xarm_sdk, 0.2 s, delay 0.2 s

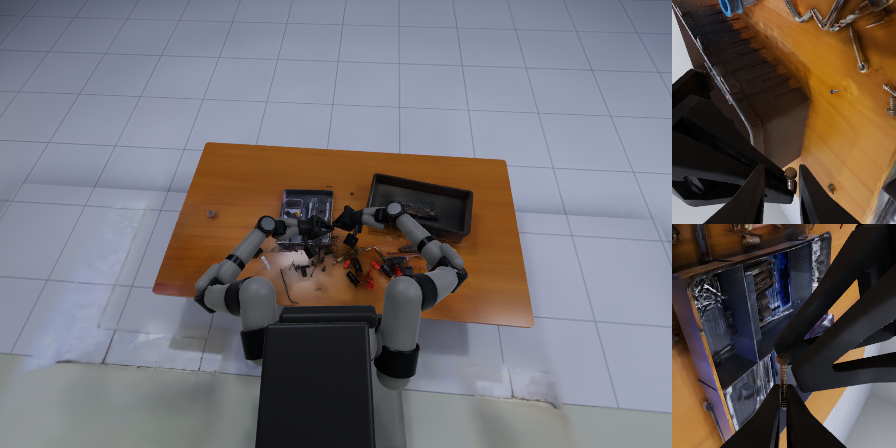R 471 -2 123, 14 79 -59, 10 59 80, 3. L 447 16 127, 20 -85 -48, 10 50 -86, 18. Camera -160 -28 1261, 48 2 -87, -1 -100 -2
right.set_servo_cartesian([470.9, -1.8, 123.1, 126.5, 0.1, 170.1])
right.set_gripper_position(31)
left.set_servo_cartesian([447.0, 16.0, 127.3, -119.2, 10.6, -172.8])
left.set_gripper_position(171)

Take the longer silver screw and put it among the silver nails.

right.set_servo_cartesian([470.6, -1.6, 123.0, 126.5, 0.1, 170.1])
right.set_gripper_position(0)
left.set_servo_cartesian([449.0, 12.1, 121.7, -119.4, 10.1, -172.3])
